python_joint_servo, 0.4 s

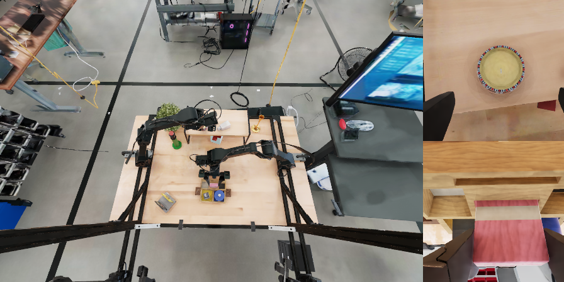R joints 5 134 107 -56 -40 99, -140 2 64, -64 3 -77, -4 -100 0, 50. L joints 14 114 122 -86 -28 -67, 161 79 249, 49 -7 -87, -13 -99 1, 79. Camera -302 11 1037, 42 1 -91, 1 -100 0
right.servo_j([0.081, 2.339, 1.860, -0.971, -0.699, 1.733])
right.gripper.move(0.050)
left.servo_j([0.238, 1.997, 2.130, -1.497, -0.491, -1.165])
left.gripper.move(0.079)

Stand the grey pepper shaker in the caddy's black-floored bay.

right.servo_j([0.081, 2.339, 1.860, -0.970, -0.699, 1.733])
right.gripper.move(0.064)
left.gripper.move(0.080)
